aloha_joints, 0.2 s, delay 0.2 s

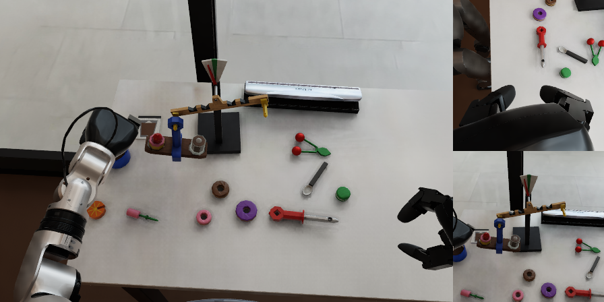R joints 42 -63 -31 -32 11 22 8, 197 -272 127, 16 55 -82, 98 -15 9, 33, tips -14 57 126, -14 99 124, -48 37 56. L joints -34 36 -18 26 80 -8 -6, 393 227 42, 12 22 -97, 87 -50 0, 66, tips 29 47 123, 30 124 129, 51 42 48. Camera 0 -6 709, 50 1 -86, 1 -100 -1
[-0.594, 0.632, -0.315, 0.456, 1.403, -0.135, -0.112, 0.69, 0.029, 0.047, 0.123, 0.030, 0.124, 0.129, 0.051, 0.042, 0.048, 0.725, -1.101, -0.542, -0.562, 0.185, 0.381, 0.147, 0.35, -0.014, 0.057, 0.126, -0.014, 0.099, 0.124, -0.048, 0.037, 0.056]

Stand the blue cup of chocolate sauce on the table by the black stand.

[-0.616, 0.598, -0.340, 0.544, 1.433, -0.118, -0.038, 0.76, 0.029, 0.048, 0.123, 0.030, 0.123, 0.129, 0.051, 0.042, 0.048, 0.725, -1.101, -0.542, -0.562, 0.185, 0.381, 0.147, 0.31, -0.014, 0.057, 0.126, -0.014, 0.098, 0.123, -0.048, 0.037, 0.056]
